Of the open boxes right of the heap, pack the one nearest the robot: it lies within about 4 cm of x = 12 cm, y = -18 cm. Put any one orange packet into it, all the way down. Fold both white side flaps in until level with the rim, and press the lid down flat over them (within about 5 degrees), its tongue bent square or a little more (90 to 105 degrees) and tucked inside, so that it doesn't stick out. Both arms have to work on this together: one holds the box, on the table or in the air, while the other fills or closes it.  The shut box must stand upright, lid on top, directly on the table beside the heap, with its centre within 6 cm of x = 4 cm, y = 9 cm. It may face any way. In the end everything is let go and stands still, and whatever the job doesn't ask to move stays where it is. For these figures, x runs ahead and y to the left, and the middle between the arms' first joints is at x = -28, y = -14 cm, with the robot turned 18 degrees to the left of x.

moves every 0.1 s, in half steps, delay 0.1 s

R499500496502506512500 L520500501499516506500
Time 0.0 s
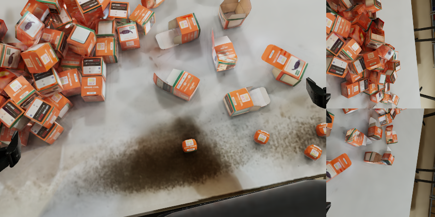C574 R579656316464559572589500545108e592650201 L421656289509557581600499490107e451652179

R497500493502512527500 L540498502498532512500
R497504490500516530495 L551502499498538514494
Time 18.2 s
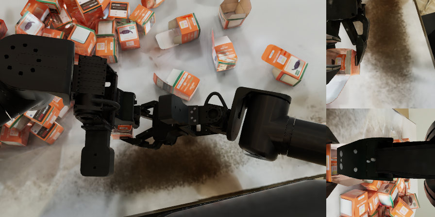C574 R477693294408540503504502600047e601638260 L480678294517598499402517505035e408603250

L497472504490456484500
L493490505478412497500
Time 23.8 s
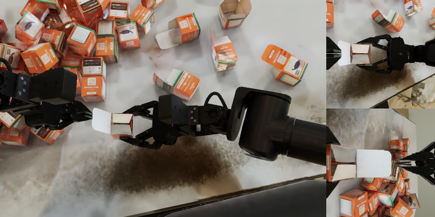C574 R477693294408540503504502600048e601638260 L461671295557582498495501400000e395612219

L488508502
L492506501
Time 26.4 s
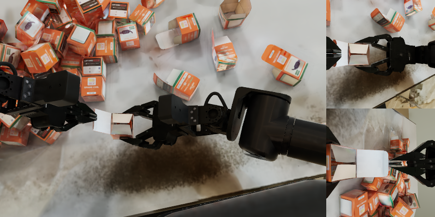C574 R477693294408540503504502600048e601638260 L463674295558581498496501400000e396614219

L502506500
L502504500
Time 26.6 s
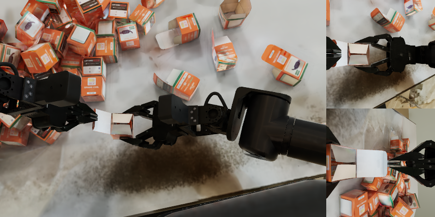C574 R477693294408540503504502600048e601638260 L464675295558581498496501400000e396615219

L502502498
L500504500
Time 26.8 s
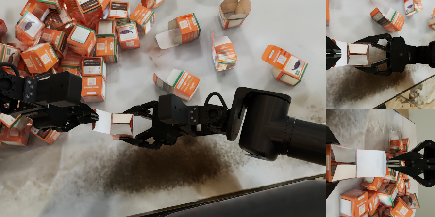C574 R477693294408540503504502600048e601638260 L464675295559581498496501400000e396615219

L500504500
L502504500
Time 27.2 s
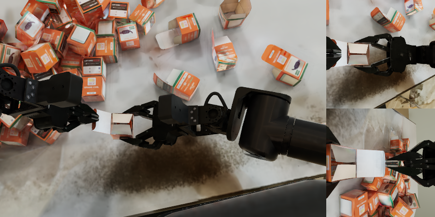C574 R477693294408540503504502600048e601638260 L464675295558581498496500400000e396615219

L498498500
L492496501
L484496500
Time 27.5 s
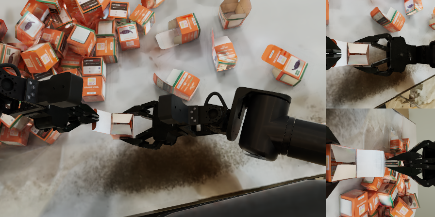C574 R477693294408540503504502600048e601638260 L464675295559581498496500400000e396615219

L480500501
L482504501
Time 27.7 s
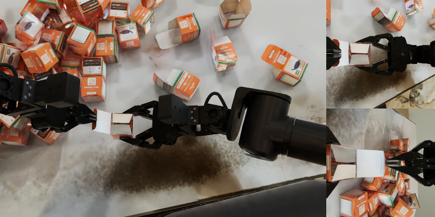C574 R477693294408540503504502600048e601638260 L462675295559581498495501400000e396614219

L486504502
L488504502
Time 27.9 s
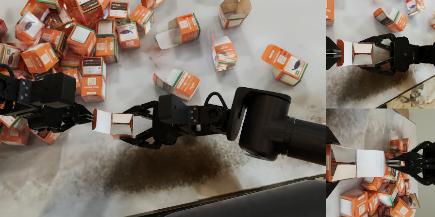C574 R477693294408540503504502600048e601638260 L461676295558581498495501400000e396614218

L488504502
L486504500
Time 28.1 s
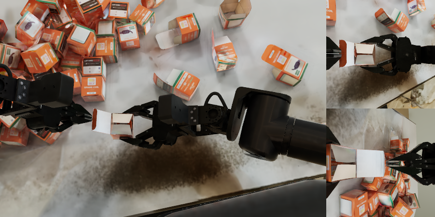C574 R477693294408540503504502600048e601638260 L460676295559581498495501400000e396614218

L486502500
L492500501
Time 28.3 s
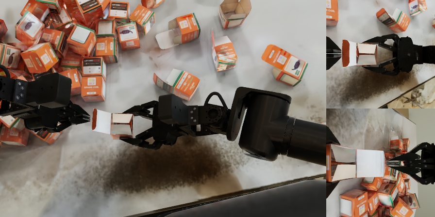C574 R477693294408540503504502600048e601638260 L459677295559581498495501400000e395614218

hold
hold
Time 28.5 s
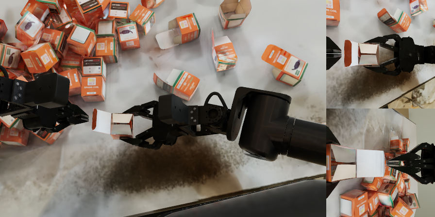C574 R477693294408540503504502600048e601638260 L458677295558581498496500400000e395614218

hold
L502514500498500502500
L508528501
L524522499
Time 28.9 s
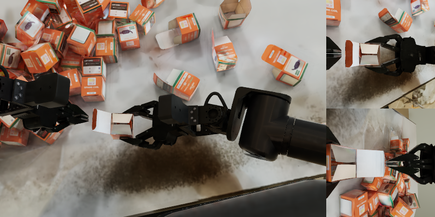C574 R477693294408540503504502600048e601638260 L458678295558581497496500400000e396615218

L535510497
L533494497499502506500
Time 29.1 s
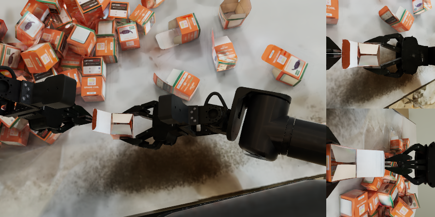C574 R477693294408540503504502600048e601638260 L461680295558582497496499400000e397616219

L525486497500502512500
L524478501502502512500
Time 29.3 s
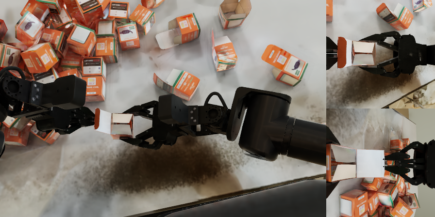C574 R477693294408540503504502600048e601638260 L463680295555583496496498400000e397617220

L524480499502502512500
L526484500502502512500
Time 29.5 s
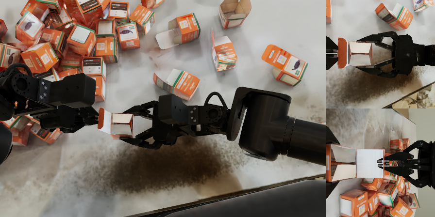C574 R477693294408540503504502600048e601638260 L465678295551586497496499400000e398616222

L530488500502502512500
L533492499502502512500
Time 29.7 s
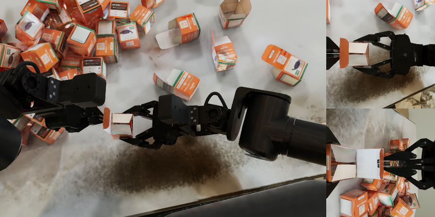C574 R477693294408540503504502600048e601638260 L467677295547588497496499400000e399617224

L533494499500502512500
L531498498500500512500
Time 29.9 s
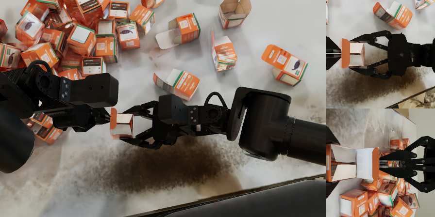C574 R477693294408540503504502600048e601638260 L470677295543590497496499400000e400617226

L530502500502500514500
L531508496502502514500
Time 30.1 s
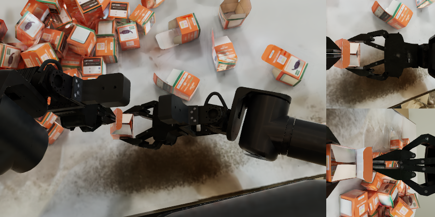C574 R477693294408540503504502600048e601638260 L473677295538592498497499400000e402618229

L531510496500502512500
L525514497500502512500
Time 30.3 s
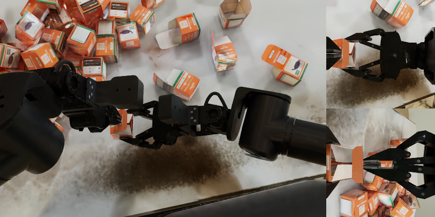C574 R477693294408540503504502600048e601638260 L475678295533594498496499400000e404619232

L520514499501502510500
L516514498501502508500
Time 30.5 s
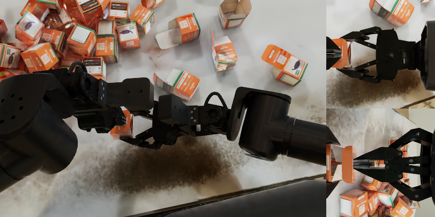C574 R477693294408540503504502600048e601638260 L478680294529596498496499400000e406620235

L512514500501500508500
L506514501
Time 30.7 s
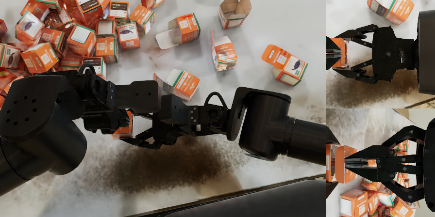C574 R477693294408540503504502600048e601638260 L479681294527596498496499400000e408621237

L506512501
L502508502
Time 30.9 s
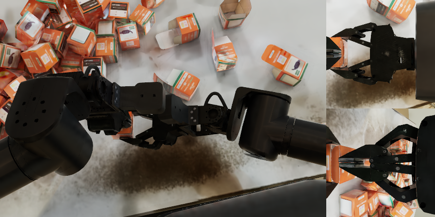C574 R477693294408540503504502600048e601638260 L480682294525597498496499400000e409621238

L504506499
L502506498
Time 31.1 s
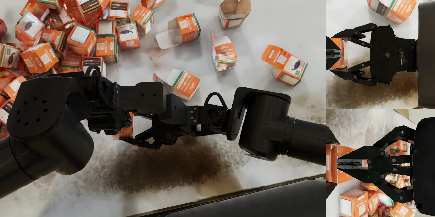C574 R477693294408540503504502600048e601638260 L480683294525597498496499400000e409621238

L502506500
L502504500
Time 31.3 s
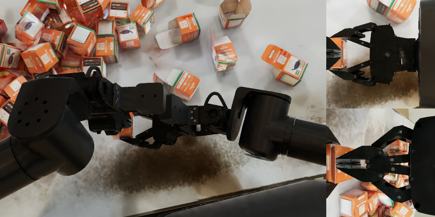C574 R477693294408540503504502600048e601638260 L480684294525597498496499400000e409621238

L502504500
L502506498
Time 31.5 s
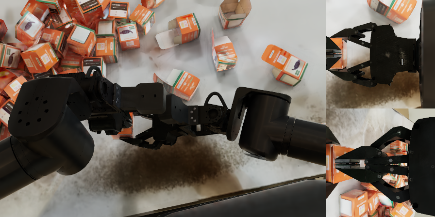C574 R477693294408540503504502600048e601638260 L480684294525597498496499400000e409622238

L502506498
L502506498
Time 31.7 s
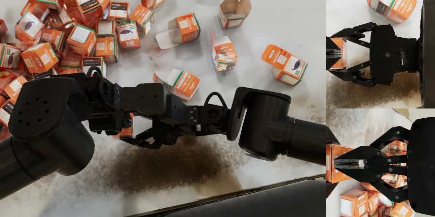C574 R477693294408540503504502600048e601638260 L480684294525597498496499400000e409622238

L502506498
L502506498
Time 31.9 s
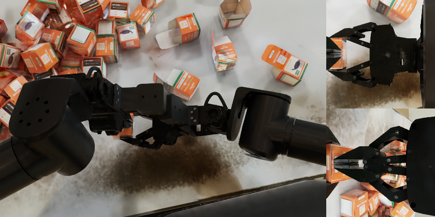C574 R477693294408540503504502600048e601638260 L480684294525597498496499400000e409622238

L500506498
L500506498
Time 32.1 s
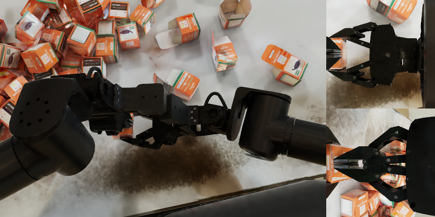C574 R477693294408540503504502600048e601638260 L480685294525597499496500400000e410622238

L500504498
L500498498
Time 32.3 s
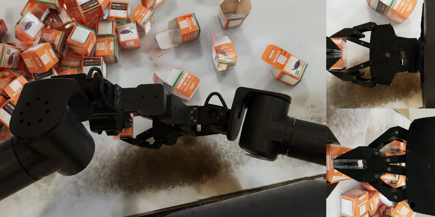C574 R477694294408540503504502600048e601638260 L480685294525597498496500400000e410622238

L500492498
L494478499
L488468500e492494497
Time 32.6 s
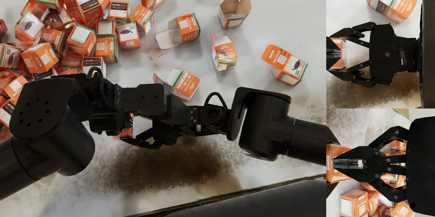C574 R476693294408539503504502600048e601638260 L480684294525597498496499400000e409622238

L471452506e481484491
L461444505
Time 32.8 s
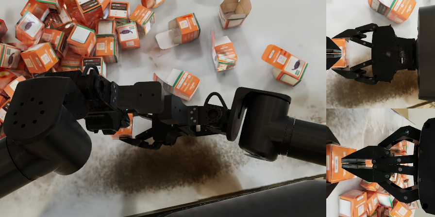C574 R476693294408539503504502600048e601638260 L478680294525597498496499400000e408620237

L473460506
L491482507
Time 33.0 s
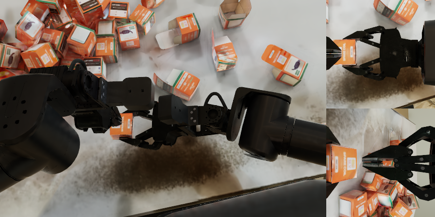C574 R476693294408539503504502600048e601638260 L474676294525597498496499400000e406618236

hold
hold
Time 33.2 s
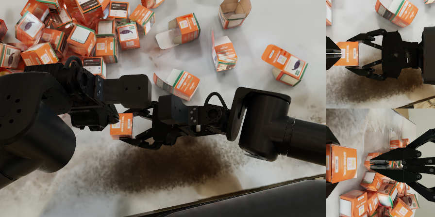C574 R476693294408539503504502600048e601638260 L474675294525597498496499400000e405618236

hold
R500510502 L494490499500502500515
R500522500 L486480498500502500515
R500528498 L482474499502500500527
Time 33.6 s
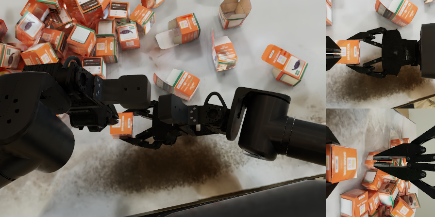C574 R476694295408539503504502600048e601639260 L473674294525597497495499400006e404617235

R501530494 L482474497502500500519
R499520494 L490484499500500500511
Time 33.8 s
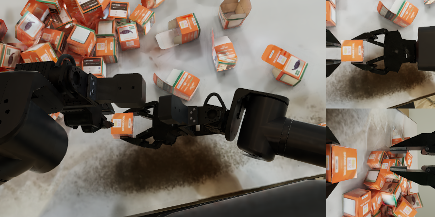C574 R476697295408539504505501600048e600639259 L471671294525597498495499400022e403616234

R499518494 L494484501500500500518
R499518496 L494484499500500500516
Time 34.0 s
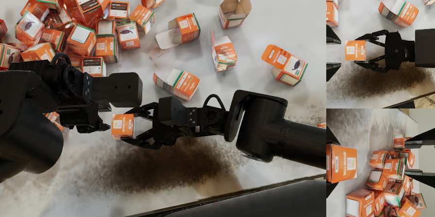C574 R476698295408539504505502600048e599640259 L470670293525597498495499400031e402615234

R501520494 L492482499502500500511
R501514494 L494490499
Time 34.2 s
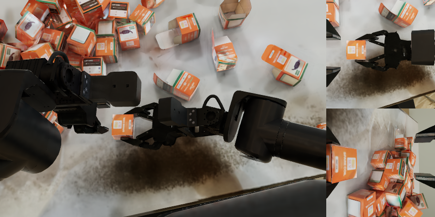C574 R476700295408539504505502600048e598641259 L470668293525597498495499400043e402614234

R501508494 L496490499500498500516
R501506494 L496490499500498500516
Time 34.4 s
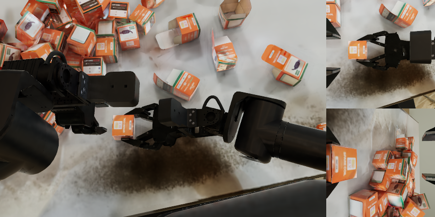C574 R476701295408539504505502600048e597641258 L469667293525597498495499400046e401613233

R499506494 L496488499500500500511
R499508494 L496488499
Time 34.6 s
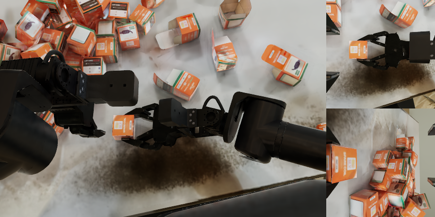C574 R477701295408539504505502600048e597641258 L469666293525597498495499400058e401613233

R499508494 L496488499
R501506494 L496492499
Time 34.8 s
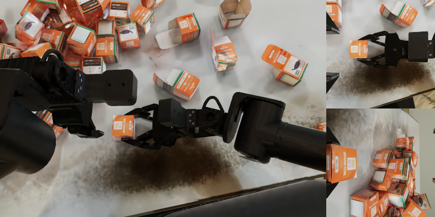C574 R476702295408539504505502600048e597641258 L469665293525597498495499400059e401613233

R501504494 L498496502
R501502494
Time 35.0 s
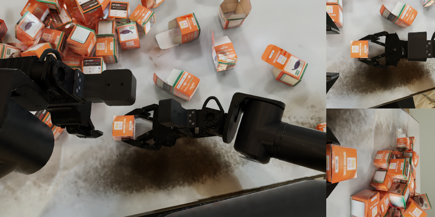C574 R476702295408539504505502600048e597641258 L468665293525597498495499400059e401612233

R501502494
R501502494
R501502496
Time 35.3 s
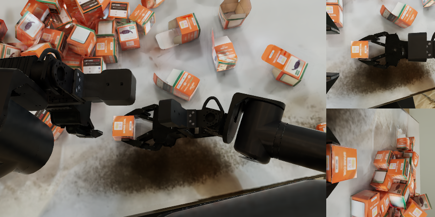C574 R476702295408539503504502600048e597641258 L468664293525597498495499400059e400612233

hold
hold
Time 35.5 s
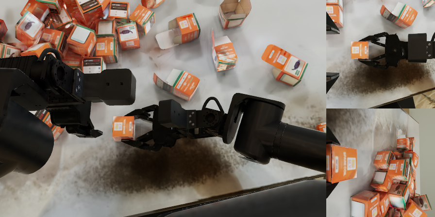C574 R476702295408539503504502600048e597641258 L468664293525597498495499400059e400612233

hold
R500502498500500498514
R500502498500500498513
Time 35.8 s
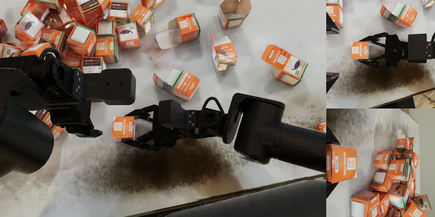C574 R476702294408539503504502600048e597641258 L468664293525597498495499400059e401612233

R500502500500500498512
R499498504
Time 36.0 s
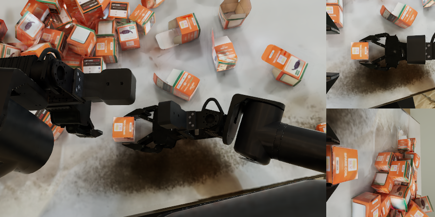C574 R477703294408540503504502600058e597641258 L468664293525597498495499400059e401612233

R499498504
hold
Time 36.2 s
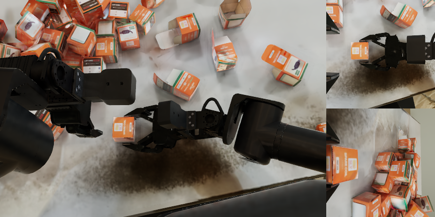C574 R477703294409540503504502600059e597641258 L468664293525597498495499400059e401612233

hold
R506494501500500500507
R512488500500500500507
R522476501500502500506
